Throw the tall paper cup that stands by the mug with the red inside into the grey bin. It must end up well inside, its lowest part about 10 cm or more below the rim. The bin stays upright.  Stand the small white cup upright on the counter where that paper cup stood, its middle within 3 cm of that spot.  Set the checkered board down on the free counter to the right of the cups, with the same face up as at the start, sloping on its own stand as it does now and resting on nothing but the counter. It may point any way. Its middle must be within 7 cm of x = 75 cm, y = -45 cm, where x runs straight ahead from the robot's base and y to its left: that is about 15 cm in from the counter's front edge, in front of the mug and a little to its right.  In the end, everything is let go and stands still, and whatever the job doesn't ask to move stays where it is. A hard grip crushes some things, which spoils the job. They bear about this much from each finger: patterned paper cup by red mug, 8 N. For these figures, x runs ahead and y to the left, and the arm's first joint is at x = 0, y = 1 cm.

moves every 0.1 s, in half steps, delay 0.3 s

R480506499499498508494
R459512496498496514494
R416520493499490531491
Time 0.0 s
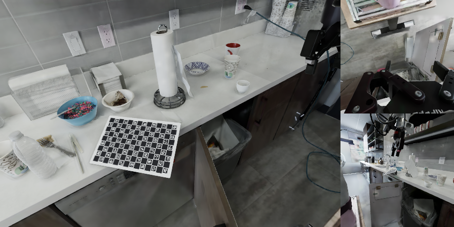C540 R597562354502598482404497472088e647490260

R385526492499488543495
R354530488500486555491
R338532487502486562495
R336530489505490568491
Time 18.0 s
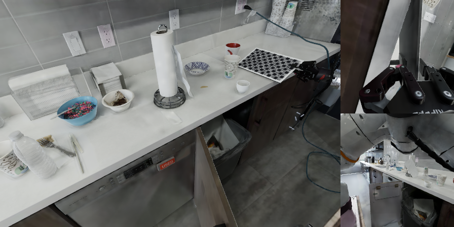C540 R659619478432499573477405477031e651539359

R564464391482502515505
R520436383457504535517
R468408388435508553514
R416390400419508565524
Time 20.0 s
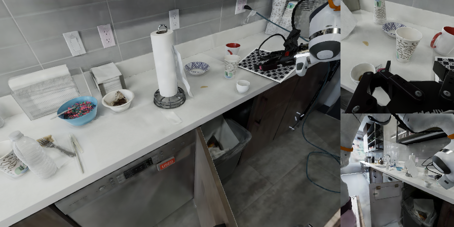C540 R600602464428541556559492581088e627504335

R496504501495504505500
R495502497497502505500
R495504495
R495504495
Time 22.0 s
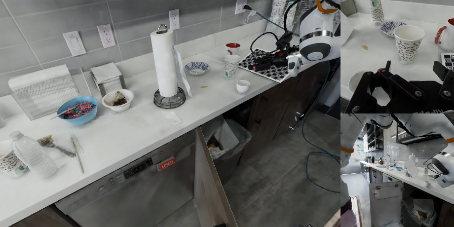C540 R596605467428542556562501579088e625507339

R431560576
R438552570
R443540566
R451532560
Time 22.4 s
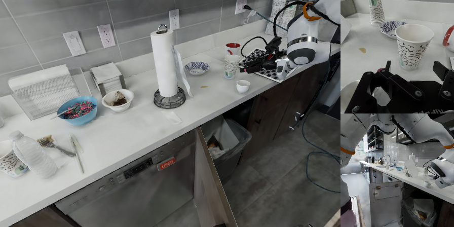C540 R587611473427541555561502579088e622513344

R456526555
R470518543502504498489
R485510531502504498489
R495504521502504498493
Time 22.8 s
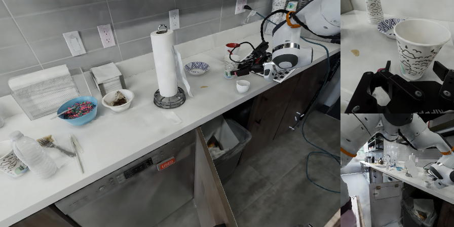C540 R578618480427541554560502580088e618522350

R498500514
R500498512
R500498510
R499500508
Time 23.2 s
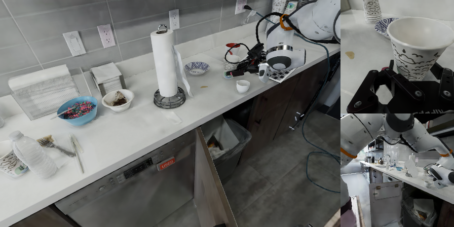C540 R575620484427541555561502579077e617526352

R499500508
R499500508
R499500508
R499486508
R499472508
R501456504
R502444500
R505422491
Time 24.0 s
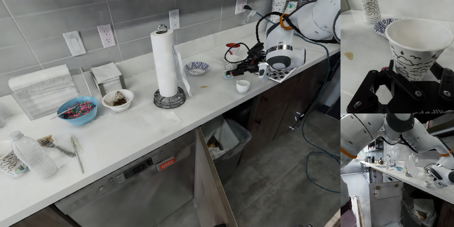C540 R575619484428541556561502579077e617525352

R510406484
R511408480
R512418474
R511448470497498494500
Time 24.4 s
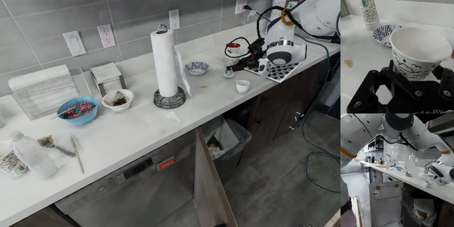C540 R575612487428540557562501578077e617523351

R508476470497498494500
R506494473497498494500
R504502475497498494500
R505502477497498494500
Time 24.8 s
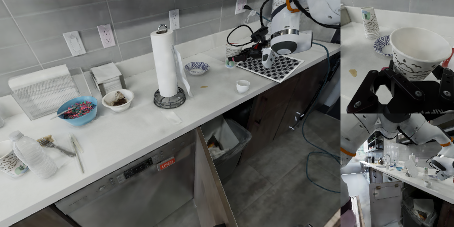C540 R576600487428539557563501578077e618518347

R505500479497498494500
R503496481
R504494485
R504494485
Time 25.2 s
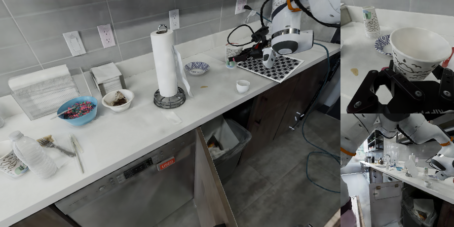C540 R577600486428540557562501578077e618517347

R504494487
R502496488
R502496488
R502496488
R502496488
R502496488
R502494488
R503496491
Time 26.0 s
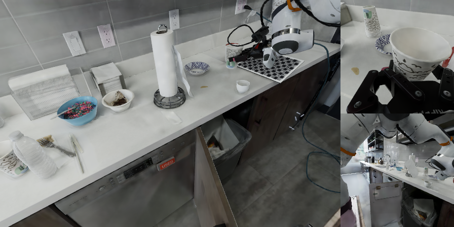C540 R577600485428540557562501578077e618517346

R501498494
hold
hold
hold
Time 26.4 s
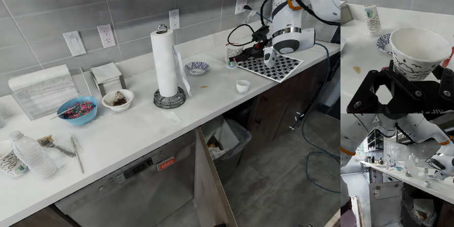C540 R577600484428541556562501578077e618516345

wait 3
R507486479
R513474455
R521464412
R527458374
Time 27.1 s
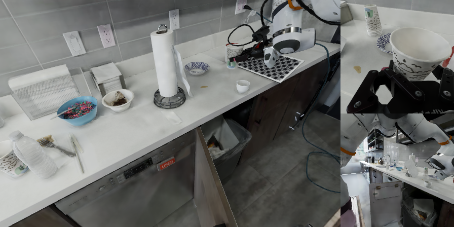C540 R577600483428542556562501578077e618515345

R530466340
R530474315504502499500
R530482301506504499500
R527484297506504501500
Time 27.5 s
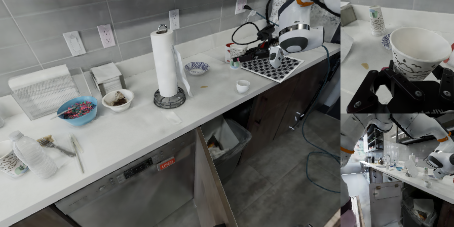C540 R580597474429543556562502578077e620508338

R525488296506504501500
R525488300506504501500
R521510310508506501500
R516528319508506501500
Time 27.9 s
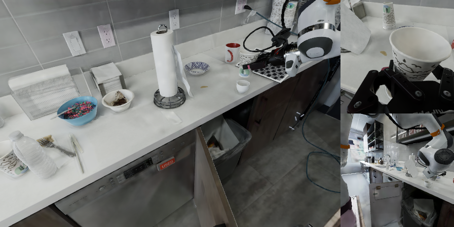C540 R584596448430544556563503577077e625495321

R505568347508504499500
R494598373506504497500
R481626418508502497500
R471644454508500499500
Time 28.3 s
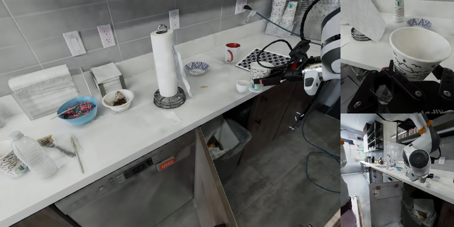C540 R587601420431544557565503576077e631488305

R467662485508500499500
R466678503506500497500
R466690513505500495500
R465694520505500495500
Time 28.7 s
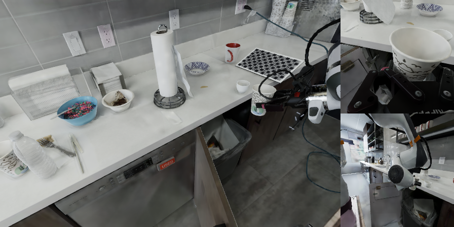C540 R585619402432545557566503575077e629489307

R463698524505500495500
R463700524505502495500
R456700531505502495500
R447700537505502493500
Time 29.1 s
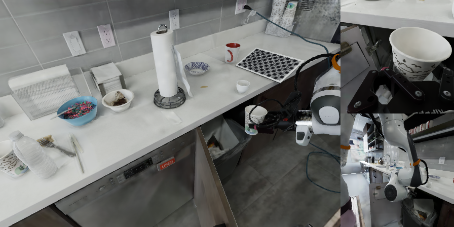C540 R581643397432547556565504576077e620500328

R426688558503502491500
R409676577500500490500
R389644604498500486500
R378622624495502483500e447622537
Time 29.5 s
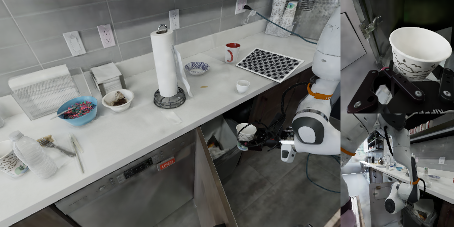C540 R576669397433550555565504576077e611519345

R378600628491502481500e453610525
R386590625489504481500
R420590596489506483500
R450596569490508485500
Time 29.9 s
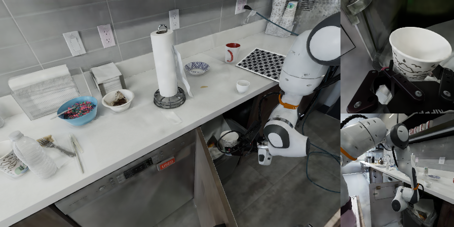C540 R561688407436556552564502577077e602536352

R476582540493508491510
R490564528495508495510
R497542523498508498507
R497526523500508500500
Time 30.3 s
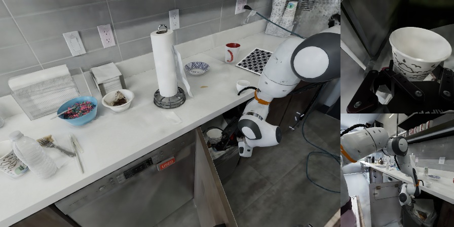C540 R549697418441565548563500578079e596545353

R497518521500508500500
R497514519500506500500
R497516517500506502500
R496516515500506502500
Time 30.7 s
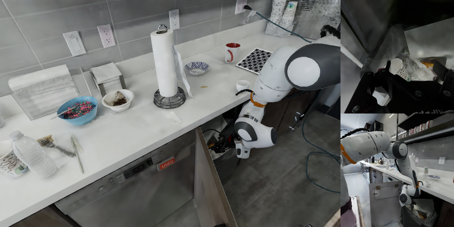C540 R548701419442567547564500577088e595550354

R496516515500506502500
R496516515500506502500
R496516515500506502500
R496516515500506502500
R498514512
R500512510
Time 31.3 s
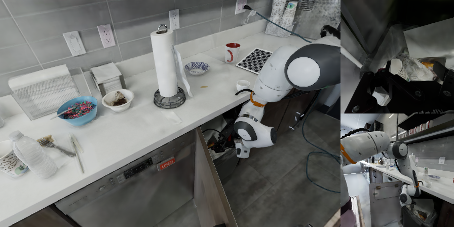C540 R548701419443567547564500577088e595551354

R501506506
R501502506
R501498504
R501498504
